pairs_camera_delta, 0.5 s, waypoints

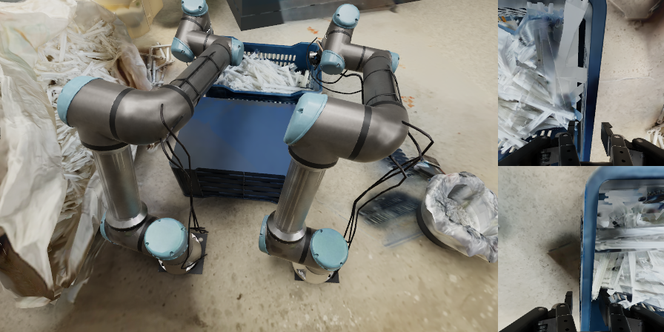R 296 -409 1111, 1 13 99, -100 -9 2, 37. L -162 -450 1117, 1 13 99, -100 -8 2, 37. Camera 1010, 2 -49 -87

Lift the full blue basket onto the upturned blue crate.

R: position x=-1 y=+8 z=+27 rotation rx=+0.0 ry=+0.0 rz=-0.1 grip=+1 | L: position x=-2 y=+11 z=+29 rotation rx=-0.3 ry=-0.1 rz=-0.1
